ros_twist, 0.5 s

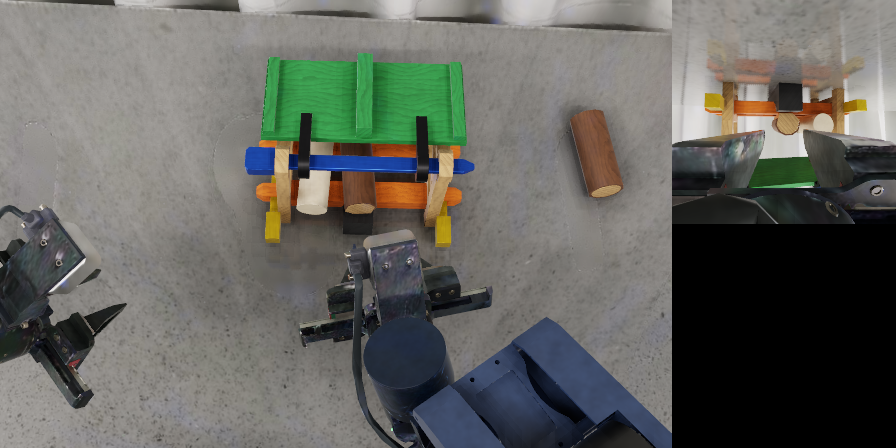R 420 -32 63, 90 20 -39, -22 98 0, 38. L 358 208 125, 47 -54 -70, 77 64 1, 36. Camera 163 2 834, 35 1 -94, 2 -100 0

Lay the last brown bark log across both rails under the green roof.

right_twist: {linear: {x: 0.001, y: 0.001, z: 0.001}, angular: {x: 0.01, y: 0.00, z: 0.00}}
right_gripper: {position: 0.038}
left_twist: {linear: {x: 0.000, y: 0.000, z: 0.000}, angular: {x: 0.00, y: 0.00, z: 0.00}}
left_gripper: {position: 0.034}
